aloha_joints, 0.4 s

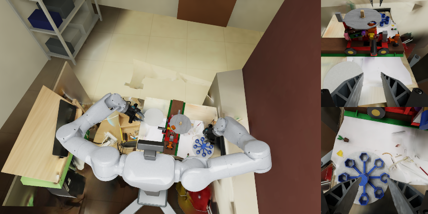R joints 47 -22 -86 -102 33 -2 46, 306 -334 113, -2 29 -96, 100 7 0, 42. L joints 33 -27 -20 -98 -35 14 -64, 369 109 191, -6 -71 -70, -100 9 0, 28. Camera -155 -47 1355, 48 3 -88, 10 -99 2
[0.576, -0.477, -0.353, -1.718, -0.604, 0.247, -1.109, 0.34, 0.827, -0.389, -1.498, -1.777, 0.570, -0.043, 0.811, 0.50]

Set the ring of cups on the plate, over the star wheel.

[0.576, -0.477, -0.353, -1.718, -0.604, 0.247, -1.109, 0.34, 0.851, -0.364, -1.542, -1.788, 0.525, -0.049, 0.793, 0.51]
